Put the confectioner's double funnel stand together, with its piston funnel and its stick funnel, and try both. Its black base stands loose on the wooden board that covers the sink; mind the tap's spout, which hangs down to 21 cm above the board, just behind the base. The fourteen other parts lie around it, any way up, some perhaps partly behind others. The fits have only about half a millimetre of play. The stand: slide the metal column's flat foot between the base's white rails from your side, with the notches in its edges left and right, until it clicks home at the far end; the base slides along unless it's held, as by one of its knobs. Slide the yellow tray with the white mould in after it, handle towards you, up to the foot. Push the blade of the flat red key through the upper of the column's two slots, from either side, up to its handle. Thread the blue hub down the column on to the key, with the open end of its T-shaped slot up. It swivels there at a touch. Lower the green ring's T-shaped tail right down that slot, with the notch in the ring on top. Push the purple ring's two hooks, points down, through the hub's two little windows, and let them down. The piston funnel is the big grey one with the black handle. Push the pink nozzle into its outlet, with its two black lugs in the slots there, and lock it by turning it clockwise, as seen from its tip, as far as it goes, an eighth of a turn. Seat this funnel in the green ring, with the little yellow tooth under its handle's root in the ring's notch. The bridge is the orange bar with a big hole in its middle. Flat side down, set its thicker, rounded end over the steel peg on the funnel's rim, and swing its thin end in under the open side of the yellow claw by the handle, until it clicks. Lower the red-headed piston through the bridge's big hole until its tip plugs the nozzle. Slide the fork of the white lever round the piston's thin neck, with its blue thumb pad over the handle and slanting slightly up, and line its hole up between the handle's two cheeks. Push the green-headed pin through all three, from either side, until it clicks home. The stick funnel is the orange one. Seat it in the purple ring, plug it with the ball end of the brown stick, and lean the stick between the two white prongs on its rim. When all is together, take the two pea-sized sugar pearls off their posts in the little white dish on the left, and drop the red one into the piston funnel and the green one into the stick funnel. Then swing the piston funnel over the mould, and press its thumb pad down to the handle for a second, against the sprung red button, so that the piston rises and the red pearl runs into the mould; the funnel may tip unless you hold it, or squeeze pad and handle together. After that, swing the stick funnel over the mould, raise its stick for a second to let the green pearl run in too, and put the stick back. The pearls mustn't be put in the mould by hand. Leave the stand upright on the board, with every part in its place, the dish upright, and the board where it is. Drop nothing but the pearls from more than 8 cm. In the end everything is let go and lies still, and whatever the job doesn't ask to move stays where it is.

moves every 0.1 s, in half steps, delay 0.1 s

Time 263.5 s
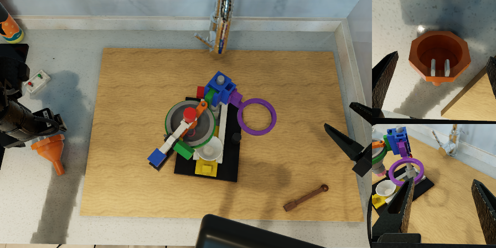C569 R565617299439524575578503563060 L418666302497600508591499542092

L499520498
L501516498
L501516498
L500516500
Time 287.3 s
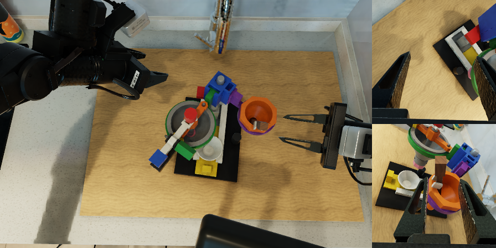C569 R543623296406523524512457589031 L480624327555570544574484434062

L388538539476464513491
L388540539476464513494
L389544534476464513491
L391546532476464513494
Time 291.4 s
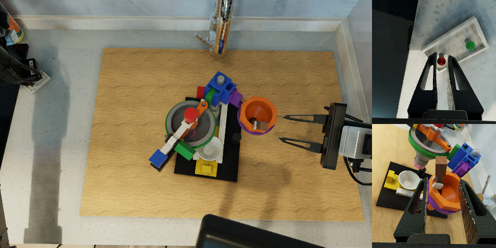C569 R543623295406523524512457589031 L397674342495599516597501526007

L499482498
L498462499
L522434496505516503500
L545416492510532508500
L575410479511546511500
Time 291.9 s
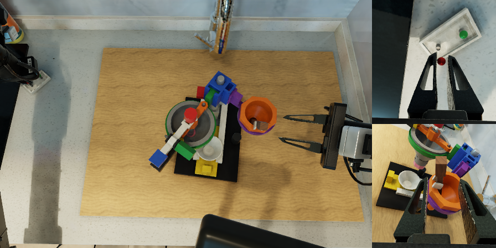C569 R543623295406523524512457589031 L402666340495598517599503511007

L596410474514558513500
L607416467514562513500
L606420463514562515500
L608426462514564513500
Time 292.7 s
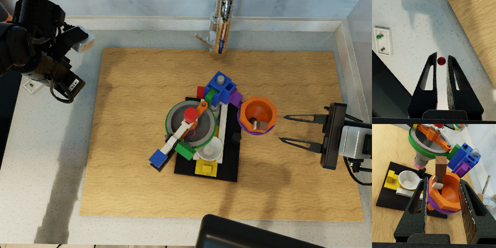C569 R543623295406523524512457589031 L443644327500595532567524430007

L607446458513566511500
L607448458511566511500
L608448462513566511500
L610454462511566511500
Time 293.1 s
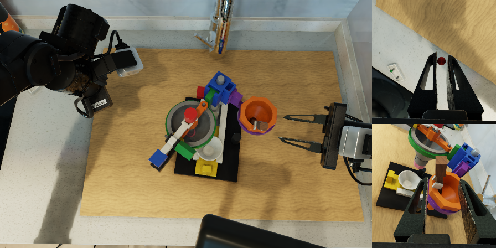C569 R543623295406523524512457589031 L461637320506593537530533411007

L610460462511566511500
L610466462509566512500
L610474462508566512500
L601482466507560511500
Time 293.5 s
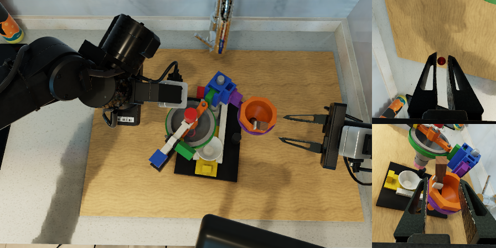C569 R543623295406523524512457589031 L485630312516591538478541411007

L591490469507554511500
L566508476506538509500
L547522483504526505500
L521516492501512502500
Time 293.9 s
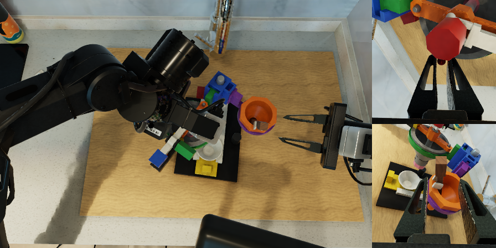C569 R543623295406523524512457589031 L497632307521591536454542421007

L506506498
hold
L498494501
L498494501
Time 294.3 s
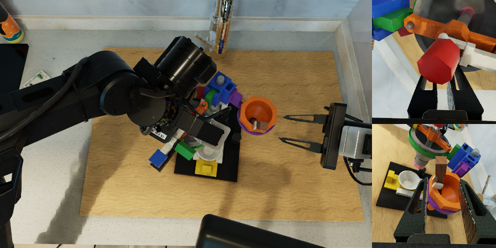C569 R543623295406523524512457589031 L498633307521591536454541422007

L498494501
L498494501
L498496501
hold
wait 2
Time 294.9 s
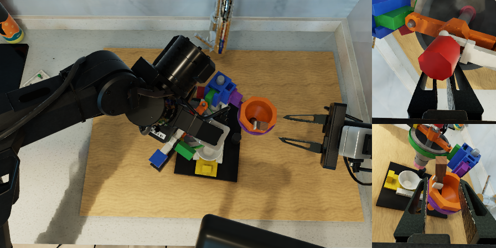C569 R543623295406523524512457589031 L497632307521591536454542422007

hold
L500500500500500500510
L500500500500500500510
L500500500500500500507
hold
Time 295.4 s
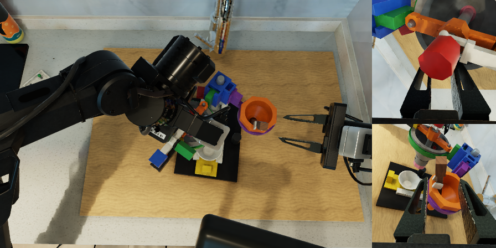C569 R543623295406523524512457589031 L497632307521591536454542422016

hold
hold
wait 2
R509504494494510502500 L494478493
R515510486490522501500 L490458486502498499500
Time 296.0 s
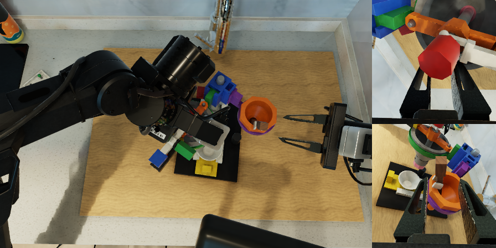C569 R543623295406523527517460590031 L497631306520591535453541422016

R525514470483538498505 L489448484
R534518458477550498505 L492452486
R537518446475556501506 L494472493
R538520442473558501500 L499488498
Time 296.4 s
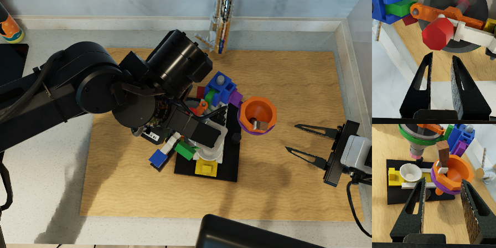C569 R550626290419529552545473585036 L495624304521591537454542422016

R537522438471558500505
R536520441471558500500
R536518441471558500505
R536520441471558500500
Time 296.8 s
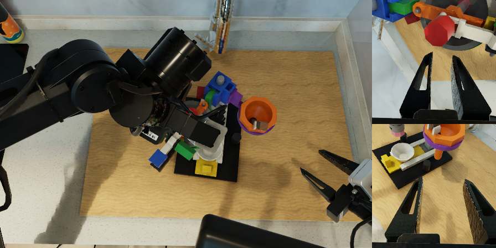C569 R558630279449544574579489561042 L495623304521590537454543422016

R536518441471556502506
R536518441469556502500
R532514450473552501500
R527510455477546500500
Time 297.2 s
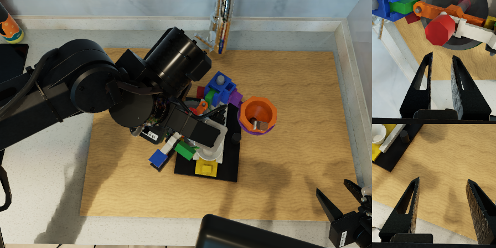C569 R567634269482559578597499523048 L495623304521590537455543422016

R520510466482534501500
R512506476487524499500
R508500490494512500500
hold
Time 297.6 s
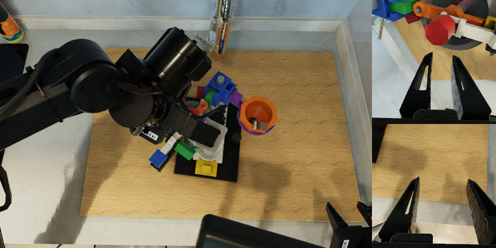C569 R570636263497568573600499505048 L495623304521590537454543422016

R501496502
R501496504
R501498502
hold
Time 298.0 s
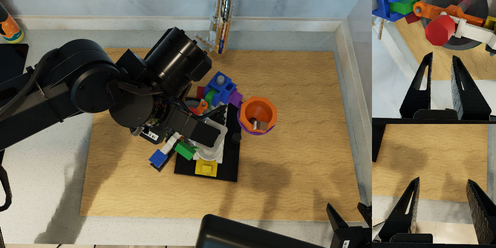C569 R570635263497568574600500505048 L495623304521590537454543422016

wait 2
L474510511498482494500
L450520522495466489500
L418526533496450486500
L403524539497438482500
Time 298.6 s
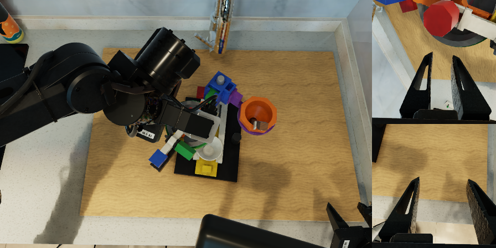C569 R570635263497568574600500504048 L488627308519590539475543413016

L395526541497436480500
L393526542497436482500
L393528542497434482506
L395532539495436483506
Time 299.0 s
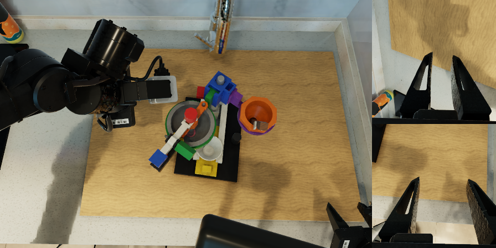C569 R570635263497568574600500504048 L469633316513589543523540411019

L395536539495436483500
L395540541495434483500
L396540543495436483500
L396540545495436483500
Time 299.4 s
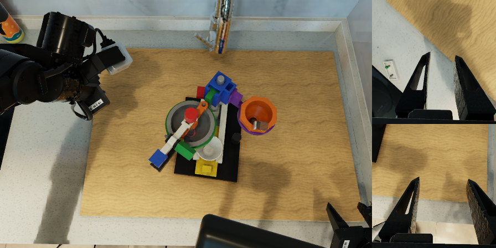C569 R570635263497568574600500504048 L447641325505589545570529435021

L396544543493436483500
L396546543493436483500
L396550545493436483505
L396554545491436484505
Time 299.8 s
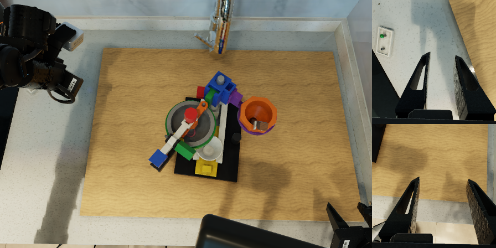C569 R570635263497568574600500504048 L427649334497591542595515473024

L396558545491436484500
L398562544491438484500
L409564539491446484500
L417564537494452485500
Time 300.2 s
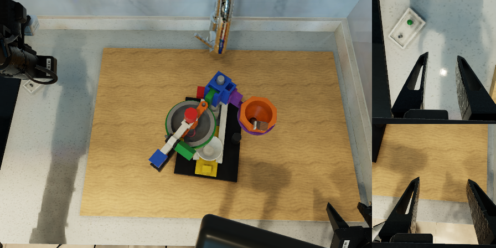C569 R570635263497568574600500504048 L412657341493593536599504510025

L441558528495468491500
L460552521495482495500
L482532509497492497500
L493514504
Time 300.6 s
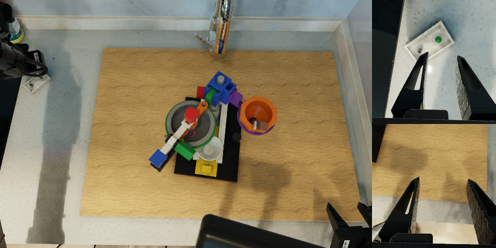C569 R570635263497568574600500504048 L403666346491594533597500525025

hold
hold
hold
L498510507
L497522511
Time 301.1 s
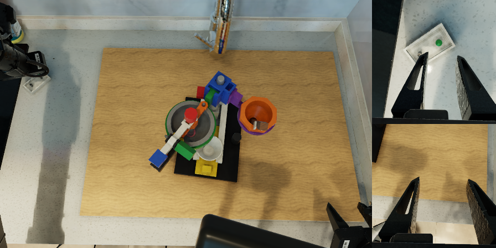C569 R570635263497568574600500504048 L403666346491594533597500526025

L497526511
L498524509
L498520507
L498518507
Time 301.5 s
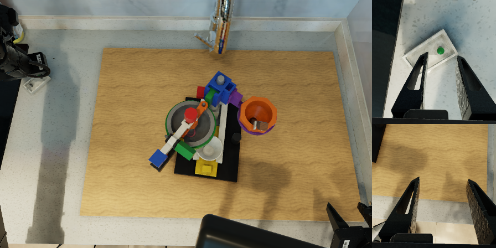C569 R570635263497568574600500504048 L402671348491594533597500526025

L500514506
L502514506
L502514506
L502514506
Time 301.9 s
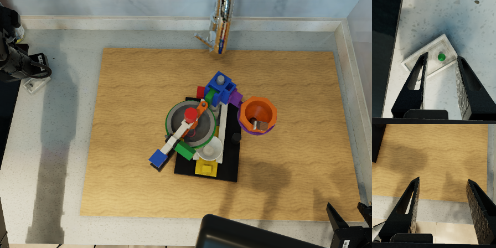C569 R570635263497568574600500504048 L402673349492594533597500526025

L499510504501502502481
L501506502501502502481
L502502499500500500490
hold
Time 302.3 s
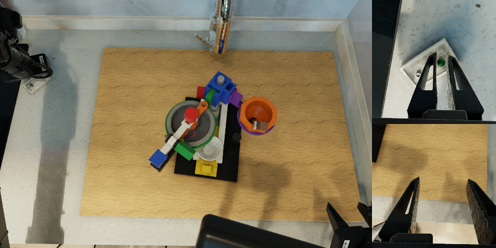C569 R570635263497568574600500504048 L402674349491594534597500526008

hold
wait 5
L500478500
L498456499
L512430491502506499500
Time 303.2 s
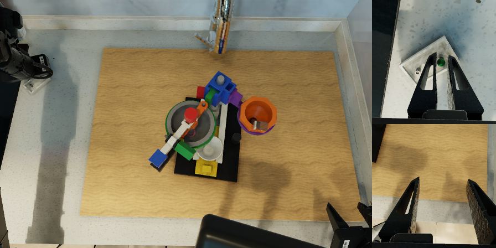C569 R570635263497568574600500504048 L402672348492595531597500526007

L531408483506512498500
L550396470508516500500
L560392461510518499500
L573392455510520497500
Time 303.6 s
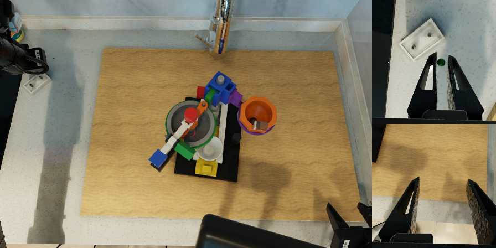C569 R570635263497568574600500504048 L410656343495594534599499516007

L575394455510522497500
L579400456512524497500
L579406456512524497500
L585410454510524497500
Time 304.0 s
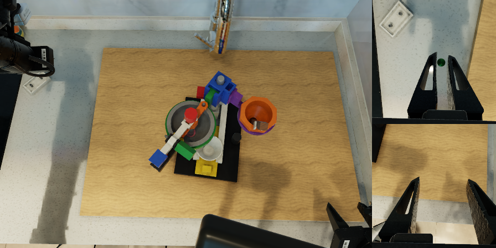C569 R570635263497568574600500504048 L425639334503592538600496501007

L589414455510526497500
L594420458512528497500
L595422462514526496500
L584434467513524494500
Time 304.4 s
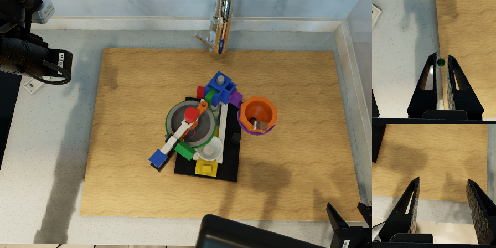C569 R570635263497568574600500504048 L443626325511590541598496482007

L574448474511522495500
L566458476508518498500
L545472484505512496500
L548478485505514496500
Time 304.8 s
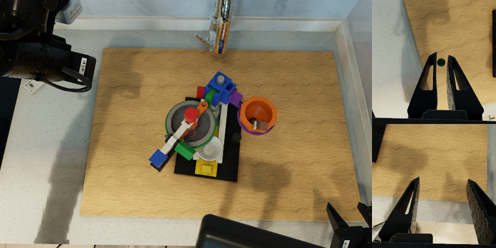C569 R570635263497568574600500504048 L456619320519588543595494469007

L558476484506516498500
L573474480505520496500
L549482489503514497500
L551488488503514497500
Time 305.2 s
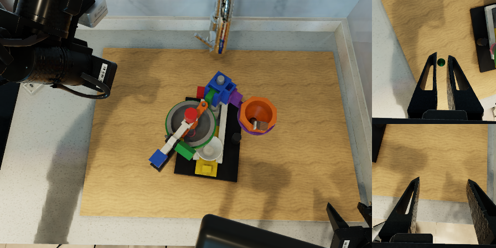C569 R570635263497568574600500504048 L467614317525586543591494459007

L561488488506516498500
L576486483505520496500
L551490490503514497500
L554494492503514497500
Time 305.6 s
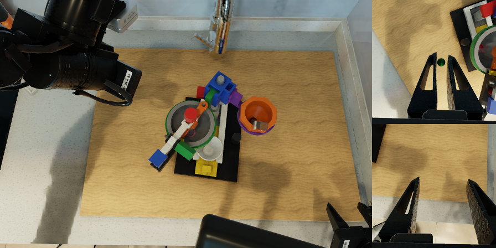C569 R570635263497568574600500504048 L479612314531585543586494449007

L564496491506516498500
L579496487505522496500
L556500493503516497500
L555504495503514497500
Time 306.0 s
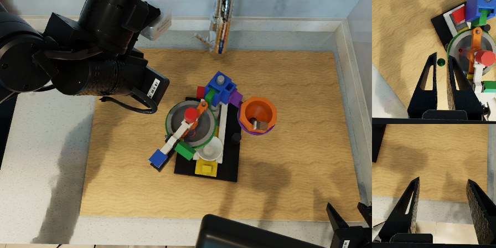C569 R570635263497568574600500504048 L490612311537583541579495439007

L565506495506516498500
L579508493506520498500
L557510495504512499500
L555514497503512497500
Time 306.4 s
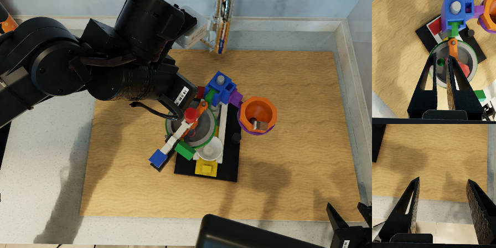C569 R570635263497568574600500504048 L502613310542581540573496431007

L563518497503516497500
L575520494503520497500
L557520495502514499500
L558526499502512499500
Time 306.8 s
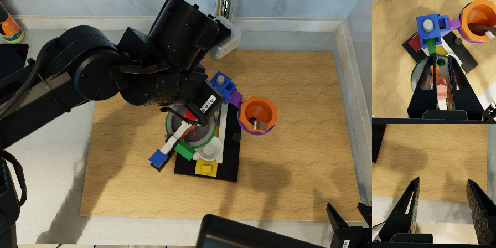C569 R570635263497568574600500504048 L513615309547580537565497424007

L565530501503514497500
L573534501505518496500
L550530501502512499500
L542530503502508499500
